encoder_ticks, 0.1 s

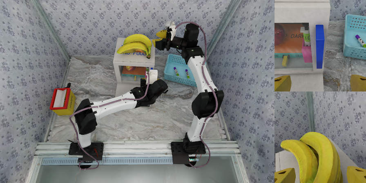R joints 7 109 111 -13 -56 -8, 494 -107 422, 46 88 -10, 89 -46 -1, 52. L joints -66 108 93 -26 -49 -35, 333 -83 259, 89 -12 -43, -11 -99 4, 60. Camera -161 -1 978, 50 0 -86, -1 -100 0
2123,3283,3316,1900,1415,1961,52,1302,3272,3110,1754,1496,1652,60

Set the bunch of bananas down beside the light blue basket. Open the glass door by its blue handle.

2128,3294,3334,1894,1397,1955,52,1298,3280,3124,1731,1472,1647,59
